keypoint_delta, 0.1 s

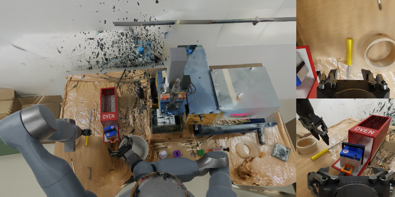R -178 1102 317, -56 51 65, 76 1 64, 103. L -363 1122 372, -1 95 31, -100 -1 0, 60. Camera 1187, 0 88 47, 100 -1 0

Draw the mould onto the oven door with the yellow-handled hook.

R500500500503500503496500497 L500500500495500500504500500
